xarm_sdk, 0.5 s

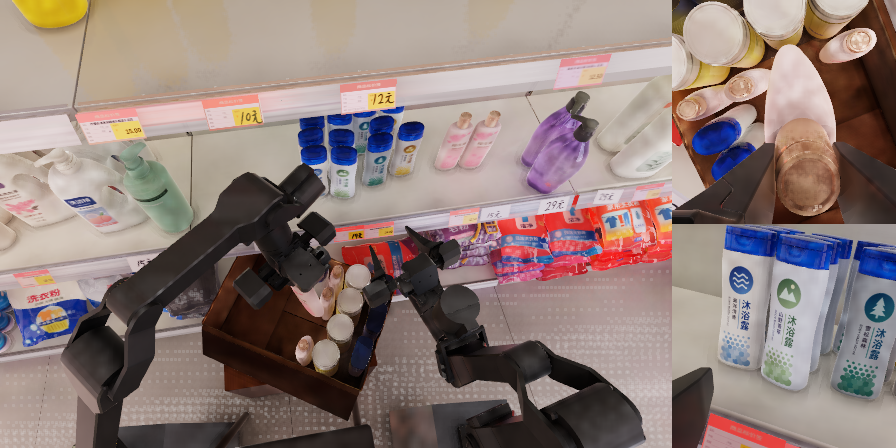R 346 -185 119, 92 39 -6, 40 -91 14, 74. L 295 -6 105, -13 -17 -98, -67 74 -4, 17. Camera 56 -58 781, 45 -3 -89, -6 -100 1
right.set_servo_cartesian([346.5, -184.5, 119.3, 115.0, -81.3, 88.3])
right.set_gripper_position(729)
left.set_servo_cartesian([294.9, -5.9, 105.3, -177.5, -12.1, -138.5])
left.set_gripper_position(170)

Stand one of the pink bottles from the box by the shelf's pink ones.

right.set_servo_cartesian([273.6, -76.8, 116.3, 114.5, -71.4, 96.9])
right.set_gripper_position(774)
left.set_servo_cartesian([305.5, -4.5, 138.8, -183.7, -19.8, -82.6])
left.set_gripper_position(98)
